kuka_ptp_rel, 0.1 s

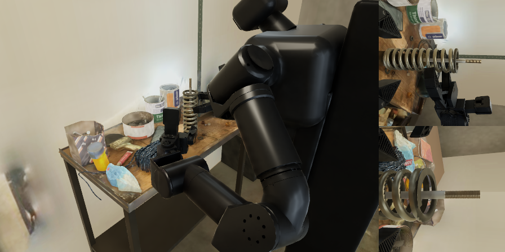R joints 18 -38 9 -134 -26 16 30, 367 -34 187, 49 85 -17, 87 -50 0, 90. L joints 46 29 12 -140 21 4 -46, 278 99 176, 49 -85 -17, -86 -50 0, 60. Camera -261 720 648, 55 -67 -49, -77 -63 0

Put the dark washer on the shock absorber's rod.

R: PTP_REL {A1 1.21, A2 -1.76, A3 -2.00, A4 -2.02, A5 -0.82, A6 2.63, A7 -0.19}
R: GRIP(90.9)
L: GRIP(62.1)
